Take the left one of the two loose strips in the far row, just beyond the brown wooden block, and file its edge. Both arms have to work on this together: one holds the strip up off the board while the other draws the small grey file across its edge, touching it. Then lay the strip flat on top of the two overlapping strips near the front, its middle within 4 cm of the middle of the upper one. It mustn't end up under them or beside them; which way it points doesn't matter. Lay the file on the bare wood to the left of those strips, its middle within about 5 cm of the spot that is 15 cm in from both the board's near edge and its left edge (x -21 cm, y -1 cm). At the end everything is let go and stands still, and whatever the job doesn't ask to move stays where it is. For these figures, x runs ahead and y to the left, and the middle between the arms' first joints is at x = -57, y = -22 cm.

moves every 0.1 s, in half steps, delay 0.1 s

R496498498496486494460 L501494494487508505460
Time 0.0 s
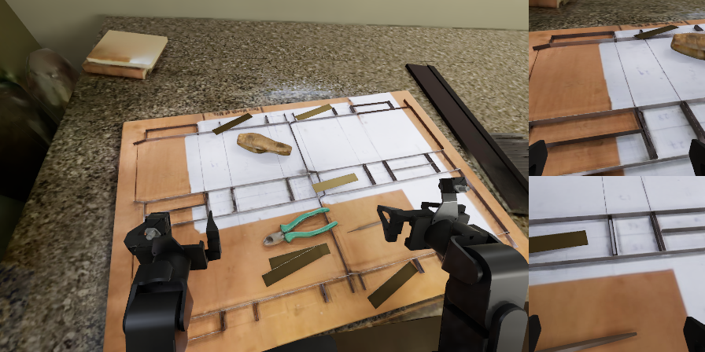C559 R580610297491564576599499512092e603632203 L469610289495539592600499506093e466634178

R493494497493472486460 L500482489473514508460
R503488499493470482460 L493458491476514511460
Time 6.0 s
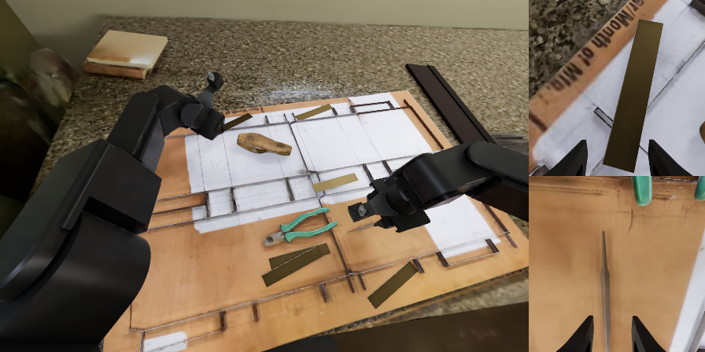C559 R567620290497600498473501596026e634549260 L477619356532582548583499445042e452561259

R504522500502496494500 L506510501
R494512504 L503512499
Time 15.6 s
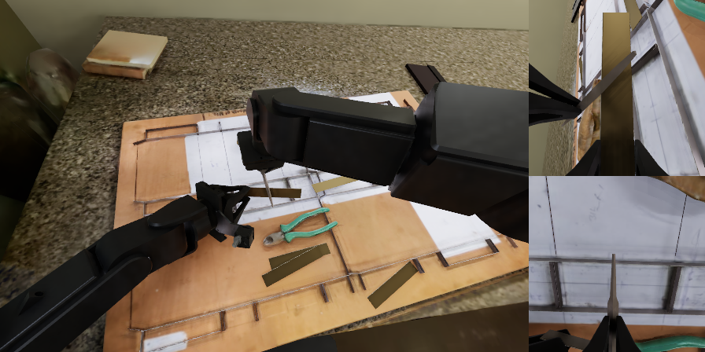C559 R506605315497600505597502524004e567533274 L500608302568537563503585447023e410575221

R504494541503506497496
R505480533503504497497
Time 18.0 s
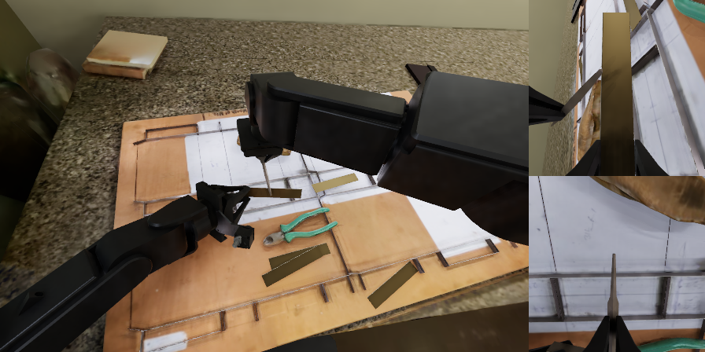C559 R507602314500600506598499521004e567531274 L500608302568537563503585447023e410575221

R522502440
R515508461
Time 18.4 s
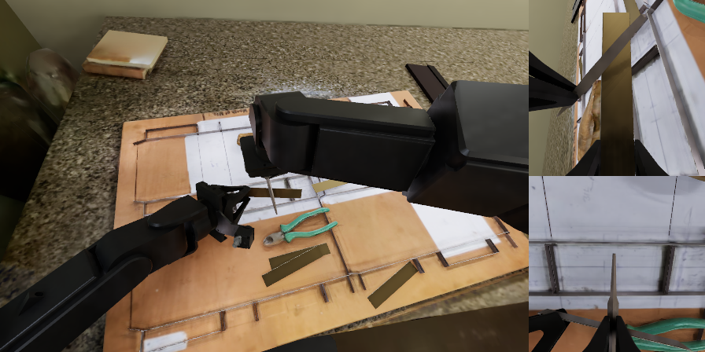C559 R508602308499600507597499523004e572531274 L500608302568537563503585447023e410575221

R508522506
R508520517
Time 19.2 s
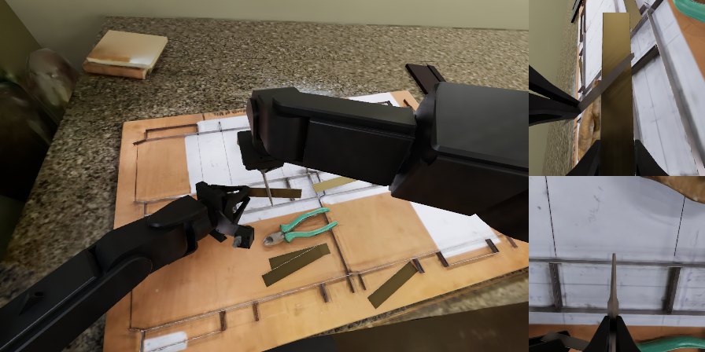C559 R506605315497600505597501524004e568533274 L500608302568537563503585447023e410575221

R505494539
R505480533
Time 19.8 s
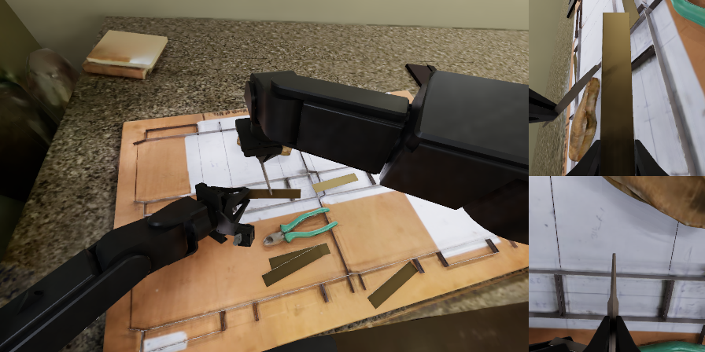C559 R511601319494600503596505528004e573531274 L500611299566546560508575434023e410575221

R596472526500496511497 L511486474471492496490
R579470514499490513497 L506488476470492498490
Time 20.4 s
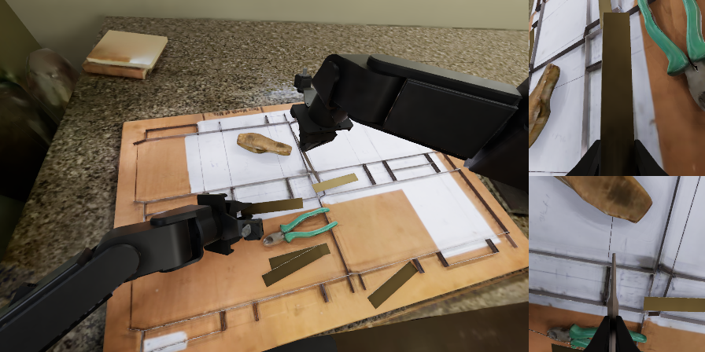C559 R528597323486599500594514533004e592530274 L501612292562560550517552416023e410573221

R500490500 L506492476470492498490
R499490502 L510492476469492496490
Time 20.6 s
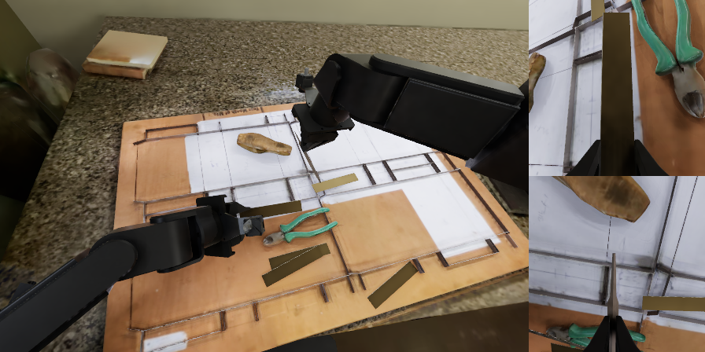C559 R528597323485599500593514533004e592530274 L501612289561567543522538410023e410572222

R499490502 L510498476470492498490
R501490503 L514498473468494497490
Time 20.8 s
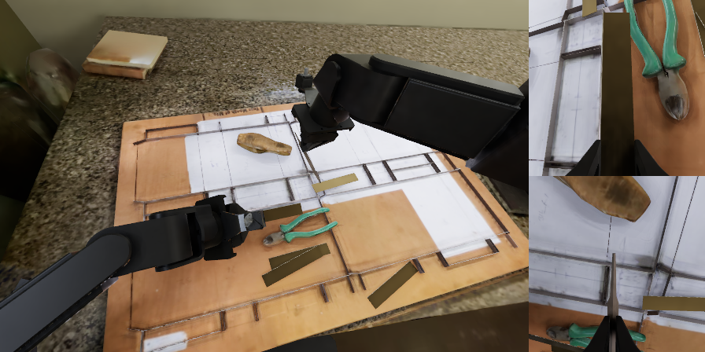C559 R528597323485599500593514533004e592529274 L501612287560570539525529408023e410572222

R501490503 L515496476473494497490
R501492503e497486497 L512498481477496499490e508508508
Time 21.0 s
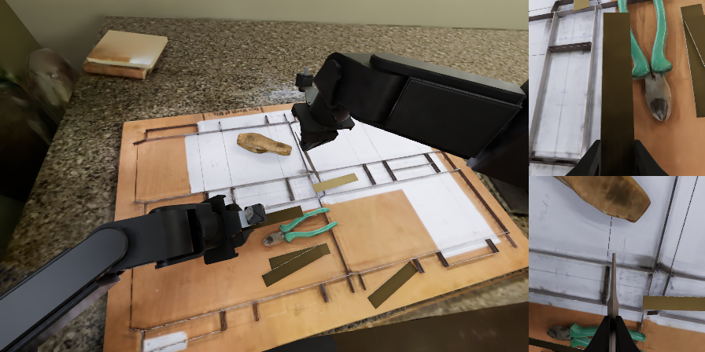C559 R528596323485599501593514533004e592529274 L501611285560573533529519406023e411572223

Re496488498 L511502479478498499490e508510506
R507500505 L513500490490498498490
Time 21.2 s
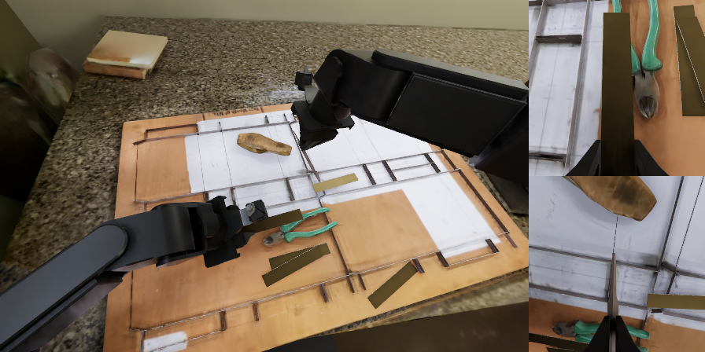C559 R527595322484599500593515533004e592528274 L502611283560575528530511405023e411572223

R502506501 L507504490490498498490
R502506501 L507506483484498497490
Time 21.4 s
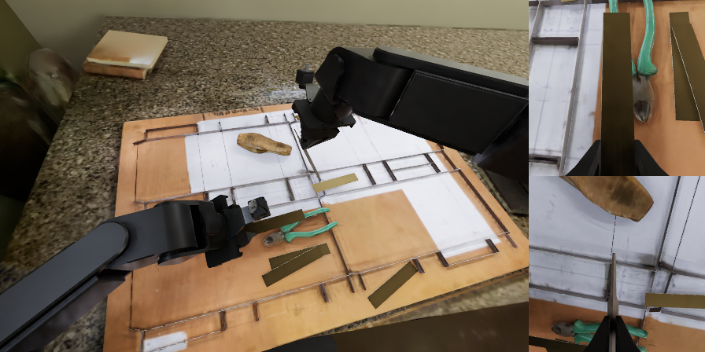C559 R527595323484599500593515533004e592527274 L502611282560576525532507405023e411572223

R503506499 L508506482481496498490
R501504498 L509506484483496499490
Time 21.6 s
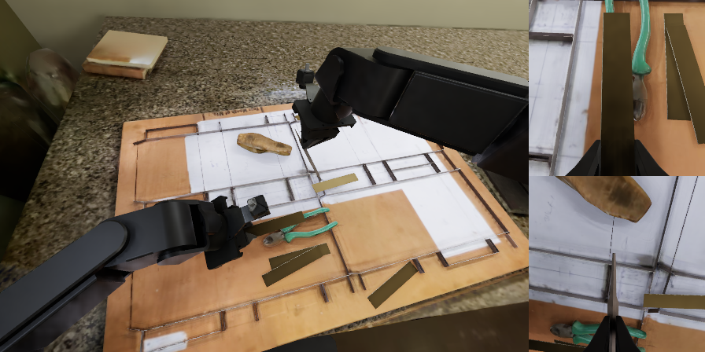C559 R528595323485599501593514533004e592527274 L502611281560577523534501406023e411572224

L509506489491500501490
L509504493
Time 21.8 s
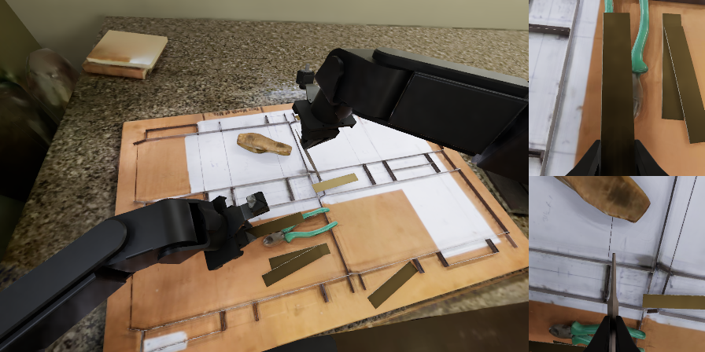C559 R528595323485599501593514533004e592527274 L502611281560578521535498406023e412573224

L507502494
L507502494
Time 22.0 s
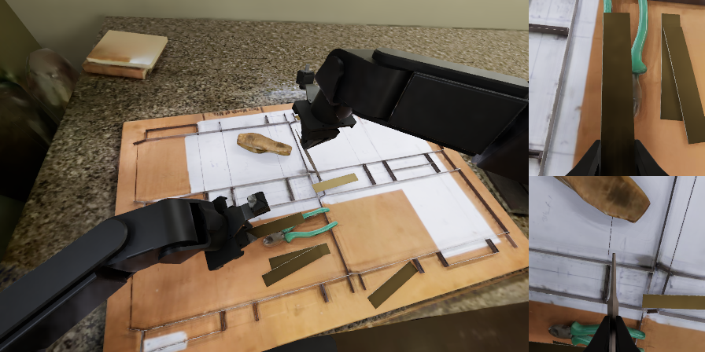C559 R528595323485599501593514533004e592527274 L502611281560578521535498406023e412573224

L507502494
L507502494
L504502495
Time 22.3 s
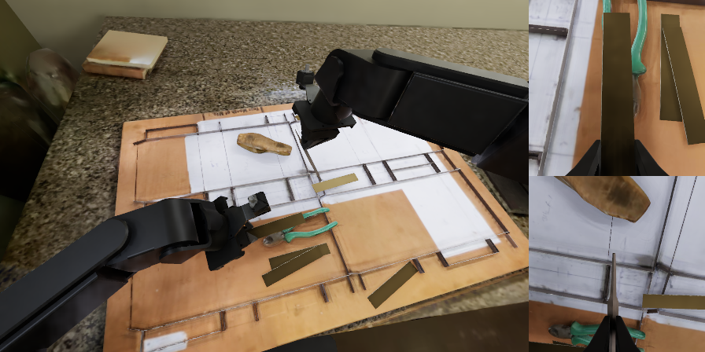C559 R528595323485599501593514533004e592527274 L503611280560578520534498406023e412573224

L502502496
hold
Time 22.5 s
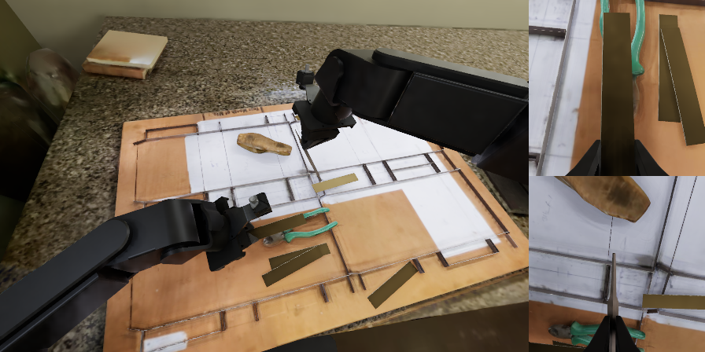C559 R528595323485599501593514533004e592527274 L503612280560578520534498406023e412573224

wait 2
L517508475499494497490
L535514454501490498490
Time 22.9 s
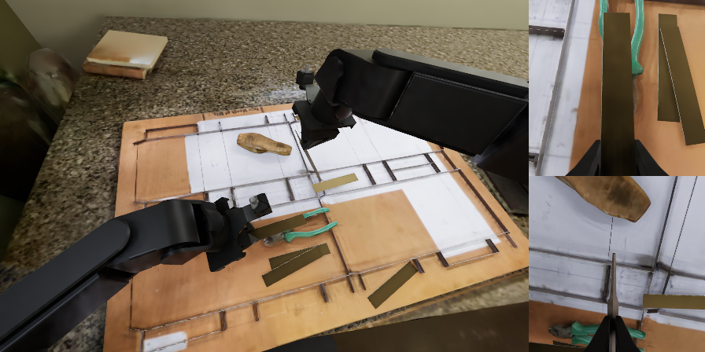C559 R528595323485599501593514533004e592527274 L503611281559577523538498408023e412574224

L542520433501496498490
L539520439500498496490
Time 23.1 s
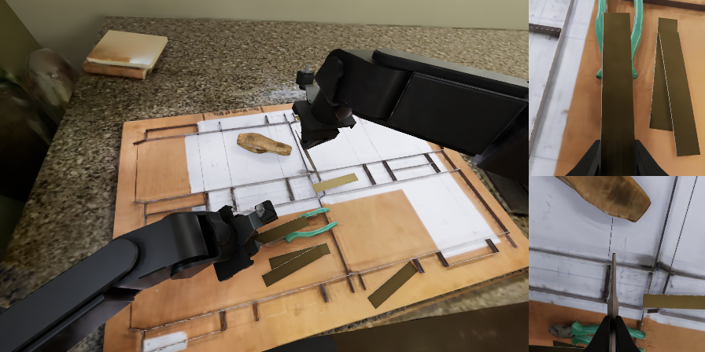C559 R528595323485599501593514533004e592527274 L508614273559577525541499409023e412577222

L530518454499496497490
L524520460499496497490
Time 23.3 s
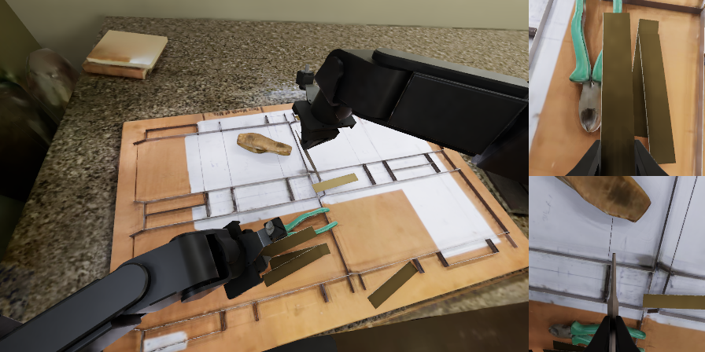C559 R528595323485599501593514533004e592527274 L510615271559577526543498410023e413579221

L521516466499498497490
L516512472
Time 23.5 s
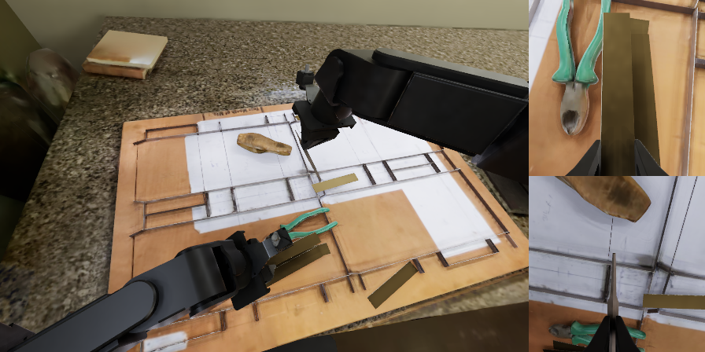C559 R528595323485599501593514533004e592527274 L513617267559576527544497410023e413581221

L510514482
L503516488
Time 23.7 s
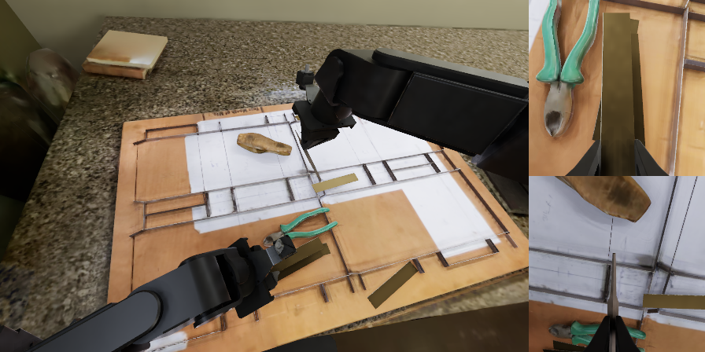C559 R528595323485599501593514533004e592527274 L513617266559576527544498410023e414582220

L499522491
L499522493
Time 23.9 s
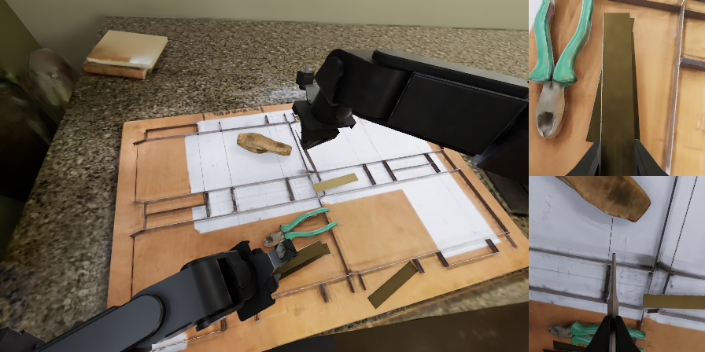C559 R528595323485599501593514533004e592527274 L514618265559576526543497410023e414583220

L497522492
L496522494
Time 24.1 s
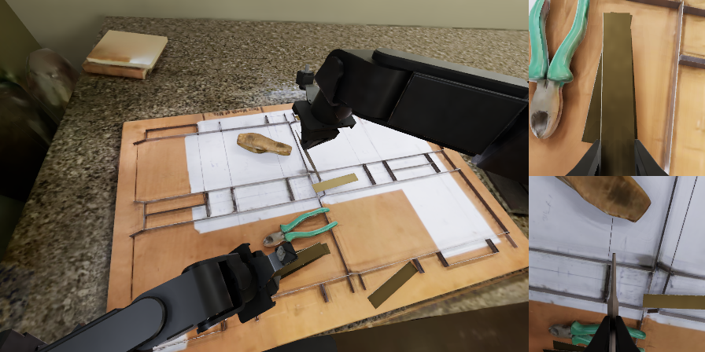C559 R528595323485599501593514533004e592527274 L514620264560576526543497410023e414583220

L495516496e502514490
L494510499e501512492
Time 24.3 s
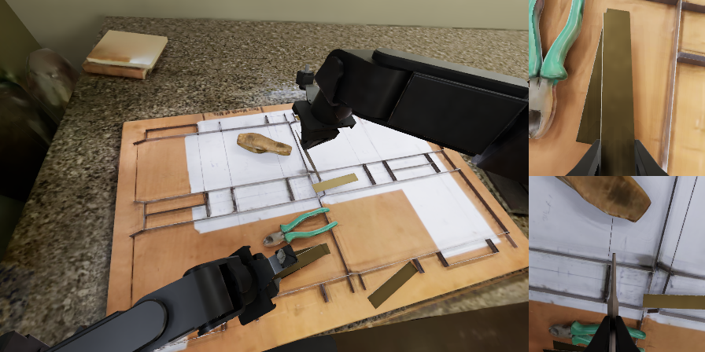C559 R528595323485599501593514533004e592527274 L514621264559576526543497410023e414584219

L497506501
L497500507
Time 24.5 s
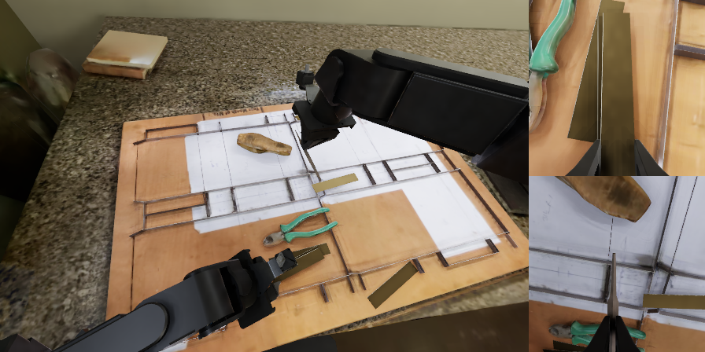C559 R528595323485599501593514533004e592527274 L514622263559577525543496410023e414585219

L497502507
L495502507
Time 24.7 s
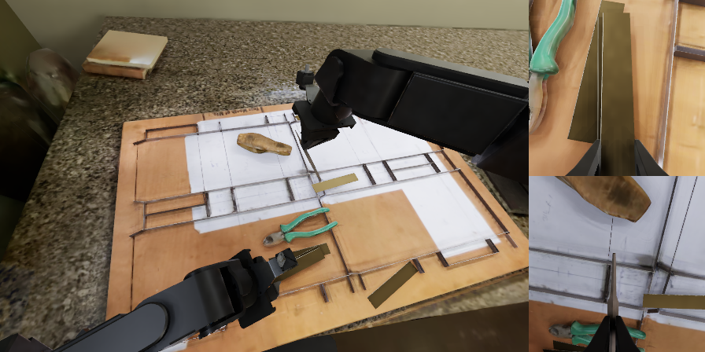C559 R528595323485599501593514533004e592527274 L514622263559576525543497410023e414585218

L496502505
L496504505
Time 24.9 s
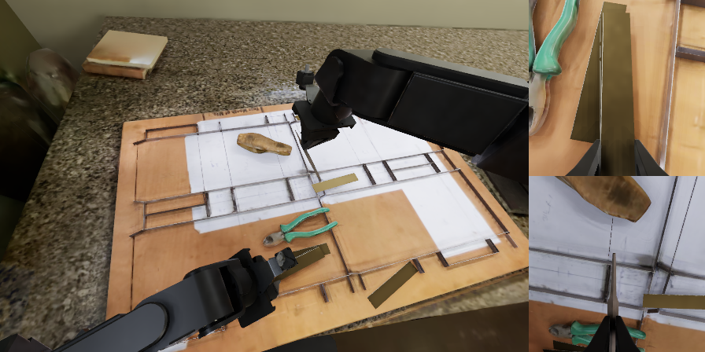C559 R528595323485599501593514533004e592527274 L514622263559576526543497410023e414585218

L498504504
hold
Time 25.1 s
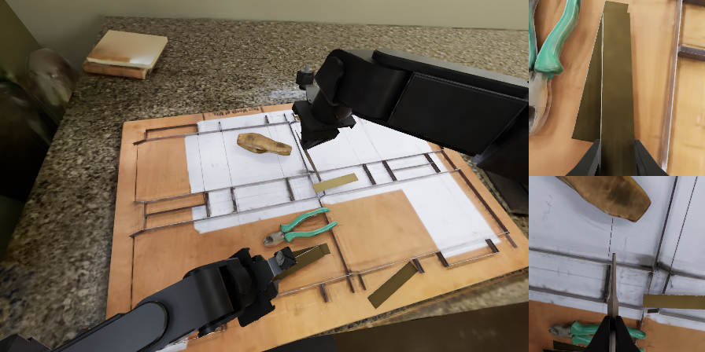C559 R528595323485599501593514533004e592527274 L514622264559577526544497410023e414585218

hold
hold
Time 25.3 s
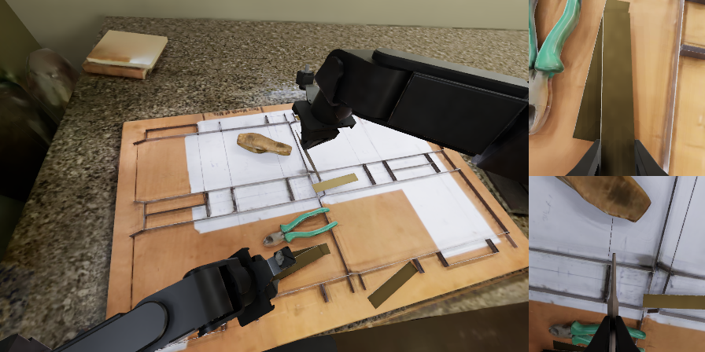C559 R528595323485599501593514533004e592527274 L514622264559577526544497410023e414585218

L500500500500498500514
L500500500502498501512
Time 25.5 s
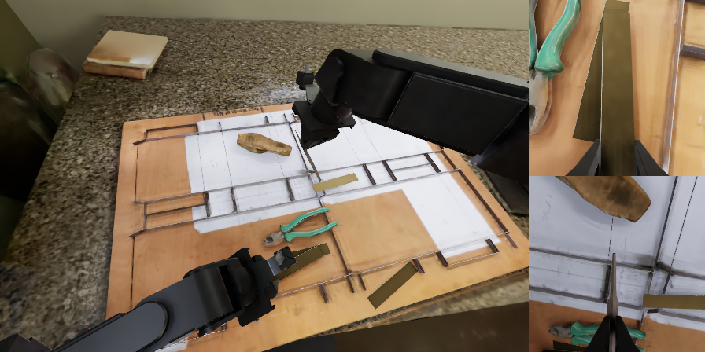C559 R528595323485599501593514533004e592527274 L514622264559577526544497410028e414585218

L501498498500500500510
L502498496
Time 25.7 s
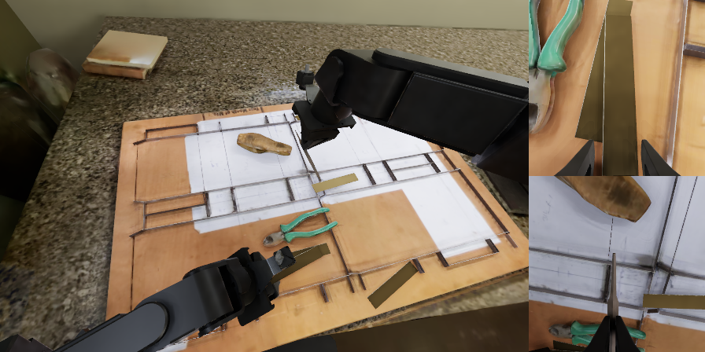C559 R528595323485599501593514533004e592527274 L513622264558577527544497410033e414585218

hold
hold
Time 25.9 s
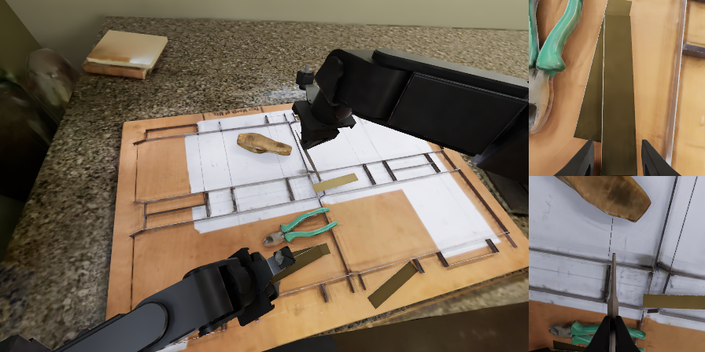C559 R528595323485599501593514533004e592527274 L513622264559577526544497410033e414585218

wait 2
L500468500
L497438501
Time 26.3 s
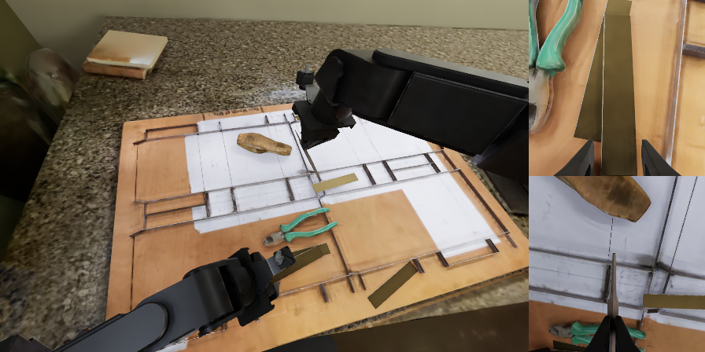C559 R528595323485599501593514533004e592527274 L513621262558578524544494411033e414585218

L498418506505502498500
L466428518508500501500
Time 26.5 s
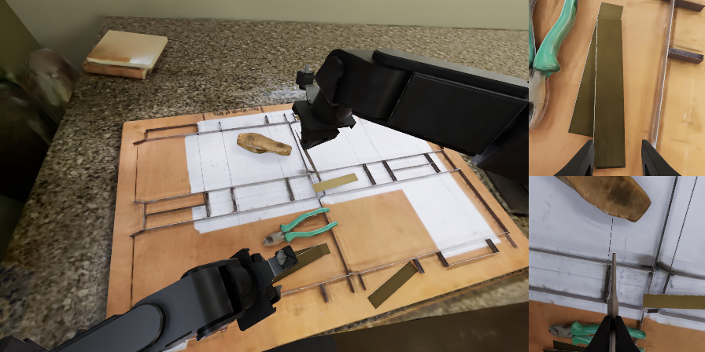C559 R528595323485599501593514533004e592527274 L514613263560577524543494410033e413582219

L439452520505498504500
L420470524503492508500
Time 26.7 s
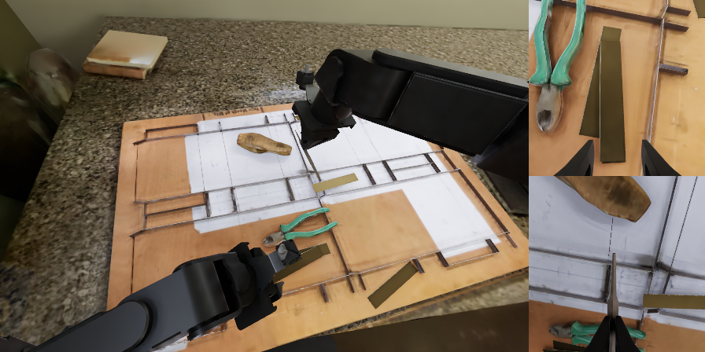C559 R528595323485599501593514533004e592527274 L508609263559577524543495410033e410578217

L420476529503492508500
L420484529502494505500
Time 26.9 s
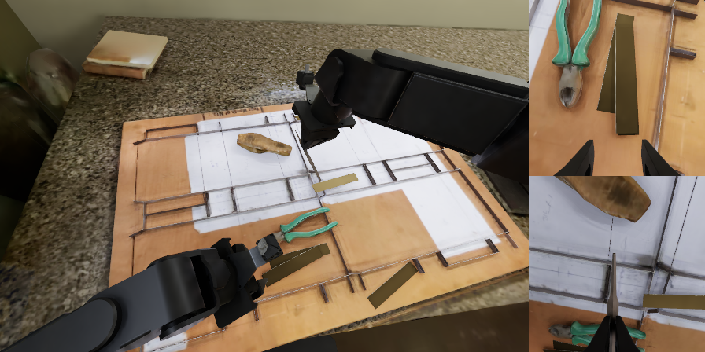C559 R528595323485599501593514533004e592527274 L504608264558578524543496410033e407575214

L411488534501490507500e467464455
R478506480499500502497 L407490534499488508500e470466454
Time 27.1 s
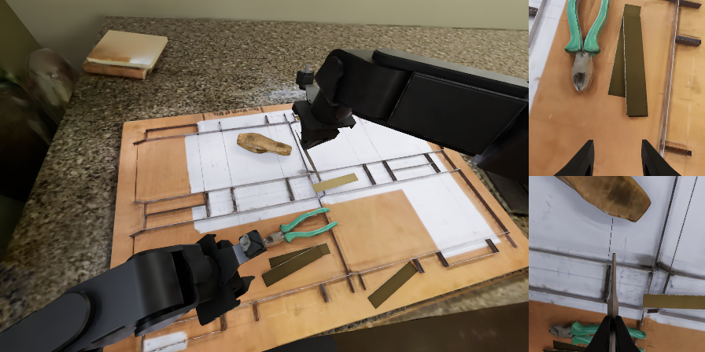C559 R528595323485599501593514533004e592527274 L496607266556579525544497410033e404572211

R459512458498498506497 L413488530500490504500
R443514441495492507497 L412494528499490506500
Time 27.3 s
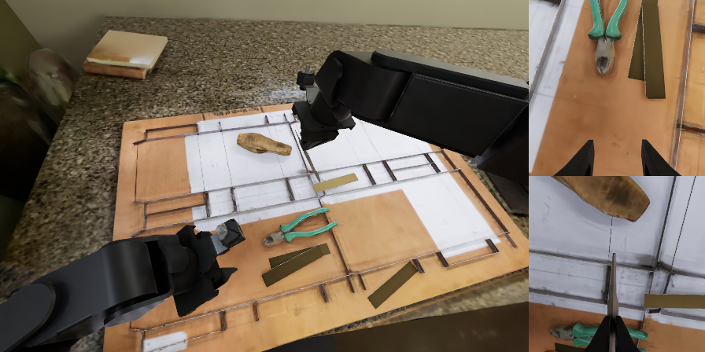C559 R524596319483599501593515532004e591527274 L488605268555580525545497411033e401568206

R438514436495492507497 L409492529499490506500
R440520437493494506497 L412490528499492506500
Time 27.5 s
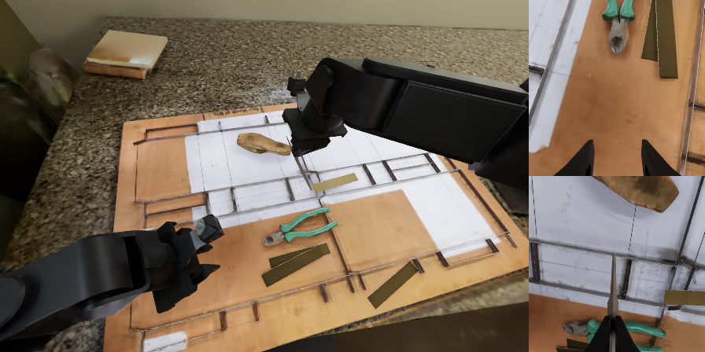C559 R520596315482598500593517533004e590528274 L483606268554581524546496411033e400566204

R442520438492496508497e486546507 L409486530499490506500
R443518441494496508497e486552507 L407484534501488507500
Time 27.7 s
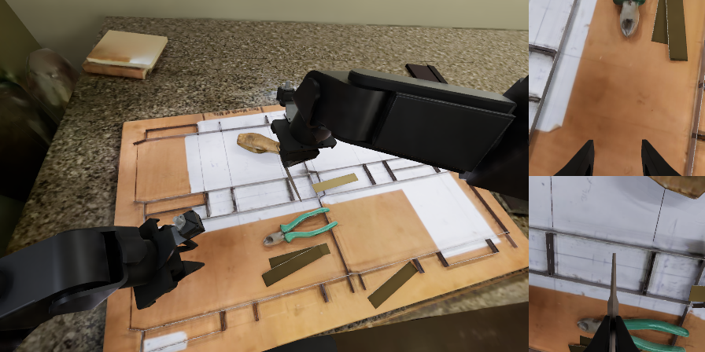C559 R513598308480598498592520533004e588533275 L474605270552582524547497412033e398562200

R443522441494494508497 L406484531501488507500
R444516443495494507497 L409482529500490504500
